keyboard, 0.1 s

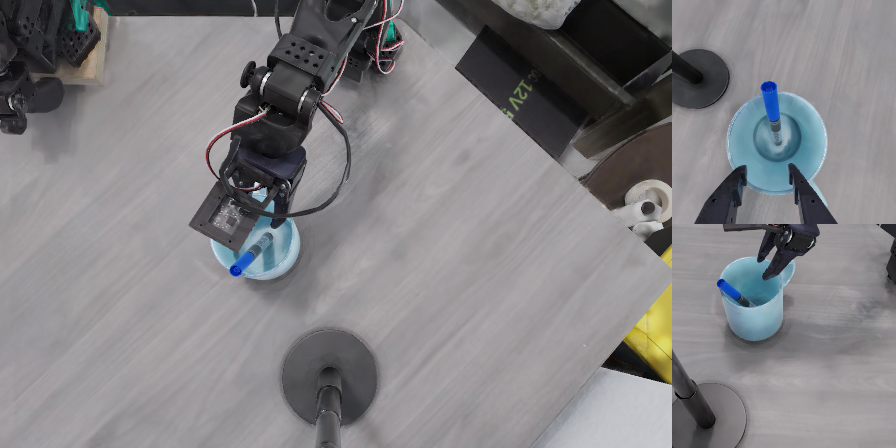R -68 532 85, -25 83 -50, -90 0 44, 25. Camera 686, 1 99 14, 100 -1 0

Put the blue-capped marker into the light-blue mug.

> r2 w1 k1
